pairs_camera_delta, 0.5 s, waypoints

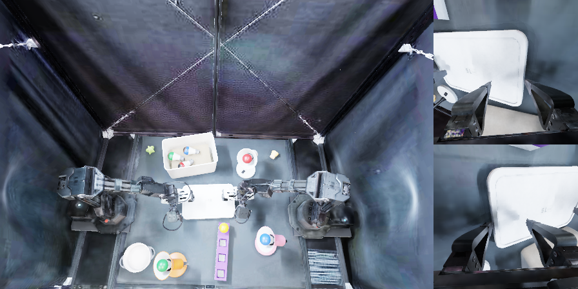R 62 263 1199, -39 43 81, -92 -13 -38, 62. L -143 267 1185, 37 39 84, -93 20 31, 62. Camera 1230, 3 -44 -90

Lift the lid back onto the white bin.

R: position x=-11 y=-10 z=-21 rotation rx=+0.7 ry=-2.2 rz=+1.0 | L: position x=+11 y=-10 z=-17 rotation rx=+0.0 ry=+2.0 rz=-1.1 grip=-1
